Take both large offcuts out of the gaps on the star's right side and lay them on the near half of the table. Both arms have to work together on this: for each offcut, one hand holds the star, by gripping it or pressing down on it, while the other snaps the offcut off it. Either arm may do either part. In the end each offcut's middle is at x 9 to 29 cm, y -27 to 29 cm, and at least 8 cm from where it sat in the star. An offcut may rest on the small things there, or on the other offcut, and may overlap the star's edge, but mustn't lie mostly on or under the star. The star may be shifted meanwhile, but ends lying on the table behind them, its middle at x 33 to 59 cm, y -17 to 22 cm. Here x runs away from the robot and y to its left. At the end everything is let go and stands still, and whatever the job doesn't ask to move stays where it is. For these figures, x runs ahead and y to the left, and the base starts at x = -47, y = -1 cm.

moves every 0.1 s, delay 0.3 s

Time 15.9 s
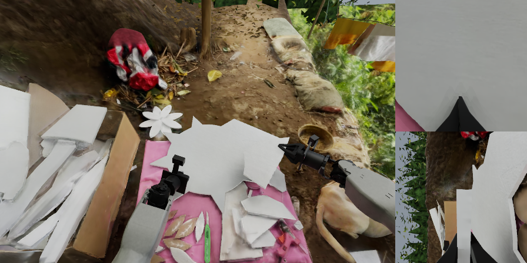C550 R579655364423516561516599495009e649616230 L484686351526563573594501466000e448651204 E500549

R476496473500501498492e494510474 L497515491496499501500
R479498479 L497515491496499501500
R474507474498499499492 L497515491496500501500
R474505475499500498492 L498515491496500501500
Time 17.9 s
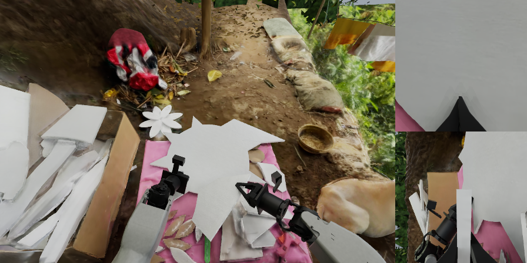C550 R533658324429530564530595489009e637629203 L484686351526563573594501466000e448651204 E500549

R468502481500501498492 L498515491496499501500
R474501484 L498515491496499501500
R476502486500501499492 L497515491496500501500
R474506486 L497515491496500501500
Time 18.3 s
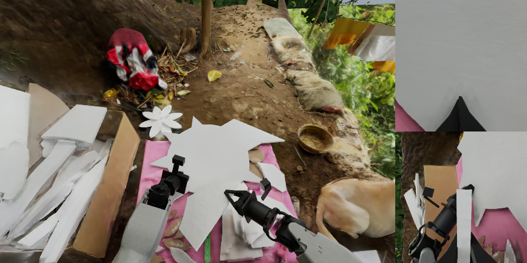C550 R523659317431532564533594489009e631633199 L484686351526563573594501466000e448651204 E500549

R469507484500501498492 L497515491496499501500
R474505486 L497515491496499501500
R478512492e478510492 L498515491496499501500
R479521497e475511493 L497515491496499501500
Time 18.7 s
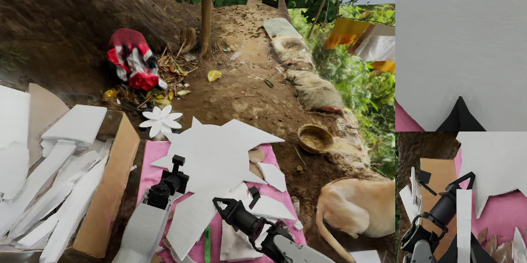C550 R513661311432534565535593488009e625637197 L484686351526563573594501466000e448651204 E500549

R478524496 L497515491496499501500
R483522496 L497515491496499501500
R491520499 L497515491496500501500
R498513500500501499540 L497515491496500501500
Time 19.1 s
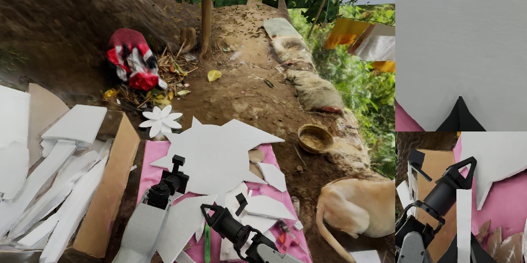C550 R504666308432534565535593488009e617641195 L484686351526563573594501466000e448651204 E500549

R501507500500501499540 L497515491496499501500
R500501500500500500540 L497515491496499501500
R500500500500500500535 L498515491496499501500
R500501500500500499522 L498515491496499501500
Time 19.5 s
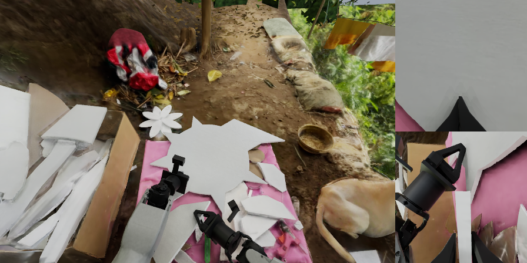C550 R500673306432535565535593487026e613643194 L484686351526563573594501466000e448651204 E500549

R500501500500500500510 L497515491496499501500
L497515491496500501500
L497515491496500501500
L497515491496499501500
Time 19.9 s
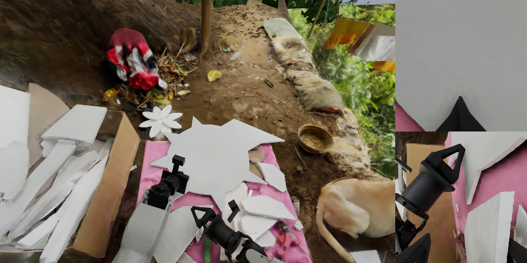C550 R500673306433535565536593487070e613642193 L484686351526563573594501466000e448651204 E500549

R508500491 L497515491496499502500
R516499483 L497515491496499501500
R526496478 L497515491496499501500
R532496477 L497515491496500501500
R523495486 L497515491496500501500
R527484494500499499495 L497515491496499501500
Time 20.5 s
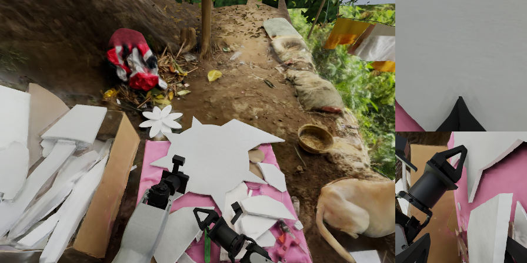C550 R503672303432534565535593487070e616640191 L484686351526563573594501466000e448651204 E500549

R535470501500499500495 L497515491496499501500
R539469507501500500493e527481494 L497515491496499501500
R538482512e521484496 L497515491496499501500
R529488510499500501500 L498515491496499501500
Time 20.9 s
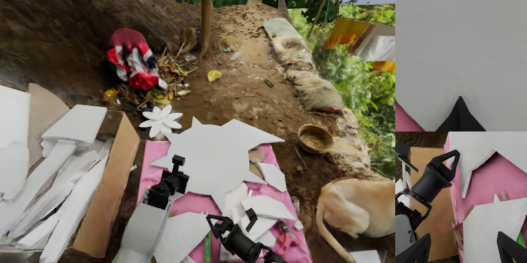C550 R514668299432535565535593486068e626634186 L484686351526563573594501466000e448651204 E500549

R515495501 L497515491495499501500
R518498509500500501500 L497515491495499501500
R524498518501501502500 L497515491496500502500
R529498524501501502500 L497515491496500502500
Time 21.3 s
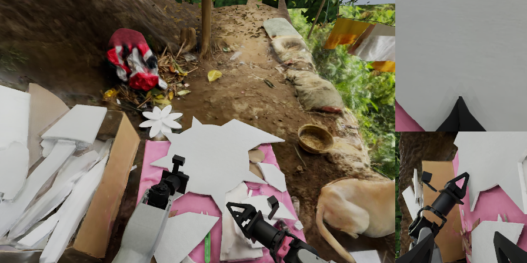C550 R528659305433534566534593487062e634628187 L484686351526563573594501466000e448651204 E500549

R522503516 L497515491496499501500
R520502516501501501493 L497515491495499501500
R523500521501501503493e501500505 L497515491495499501500
R527501524501501503500 L497515491496499501500
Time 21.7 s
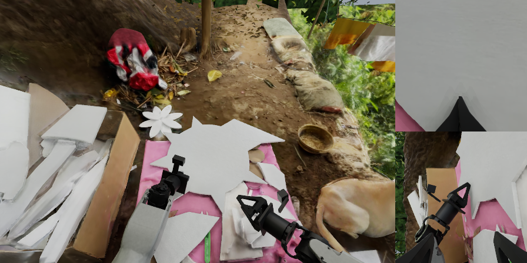C550 R537657311433531567531594487062e638626188 L484686351526563573594501466000e448651204 E500549

R522503519 L497515491496499501500
R519501517501501501500 L497515491496499501500
R523501521500501502500 L497515491495499501500
R528502525500501502500 L497515491495499501500
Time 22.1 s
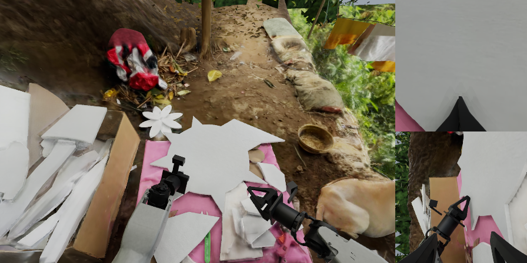C550 R544657318433528568528595488055e639625190 L484686351526563573594501466000e448651204 E500549

R522501520 L497515491496499501500
R520500519501501501493e499502507 L497515491496500501500
R524500522501501503493e498504508 L497515491496500501500
R527502525501502503500 L497515491496499501500
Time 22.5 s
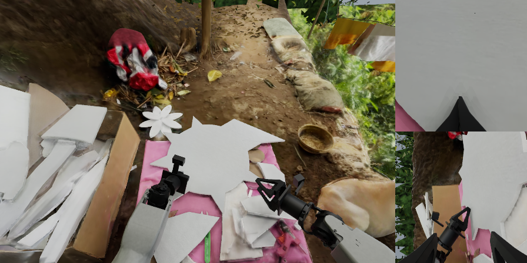C550 R554657327433526570525596488055e640625194 L484686351526563573594501466000e448651204 E500549

R521501519 L497515491496499502500
R520499519501501501500 L498515491496499501500
R523500521501501503500 L497515491496499501500
R529500527501501503500 L497515491496500501500
